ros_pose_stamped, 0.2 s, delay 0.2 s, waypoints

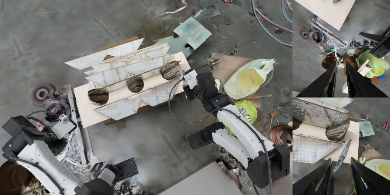R 272 -240 95, 65 1 -76, 20 -97 15, 46. L 217 386 179, 6 5 -100, -85 -52 -8, 25. Camera 81 58 892, 25 -9 -96, -36 -93 0
right_pose: {position: {x: 0.2718, y: -0.2396, z: 0.0952}, orientation: {x: 0.931, y: 0.120, z: 0.343, w: 0.036}}
right_gripper: {position: 0.0459}
left_pose: {position: {x: 0.2173, y: 0.3863, z: 0.1787}, orientation: {x: -0.872, y: 0.489, z: -0.012, w: 0.037}}
left_gripper: {position: 0.0253}

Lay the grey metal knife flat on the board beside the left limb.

right_pose: {position: {x: 0.2679, y: -0.2492, z: 0.0703}, orientation: {x: 0.919, y: -0.032, z: 0.391, w: 0.049}}
right_gripper: {position: 0.0462}
left_pose: {position: {x: 0.1922, y: 0.4294, z: 0.1855}, orientation: {x: -0.882, y: 0.465, z: -0.029, w: 0.067}}
left_gripper: {position: 0.0279}
